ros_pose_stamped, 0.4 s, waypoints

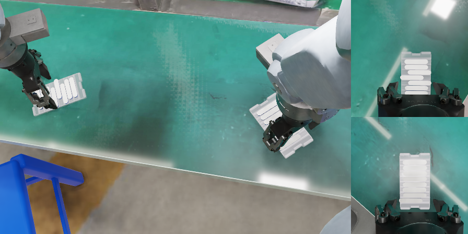R 433 -256 16, -1 1 -100, 57 -82 -1, 75. L 531 246 17, 0 0 -100, -94 -35 0, 74. Camera 153 -201 861, 35 19 -92, 7 -98 -17
right_pose: {position: {x: 0.4334, y: -0.2558, z: 0.0163}, orientation: {x: -0.954, y: -0.300, z: 0.002, w: 0.004}}
right_gripper: {position: 0.0749}
left_pose: {position: {x: 0.5312, y: 0.2461, z: 0.0169}, orientation: {x: -0.823, y: 0.568, z: 0.000, w: 0.001}}
left_gripper: {position: 0.0737}

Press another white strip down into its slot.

right_pose: {position: {x: 0.4336, y: -0.2557, z: 0.0164}, orientation: {x: -0.952, y: -0.305, z: 0.001, w: 0.004}}
right_gripper: {position: 0.0500}
left_pose: {position: {x: 0.5305, y: 0.2454, z: 0.0162}, orientation: {x: -0.825, y: 0.565, z: -0.001, w: -0.002}}
left_gripper: {position: 0.0506}
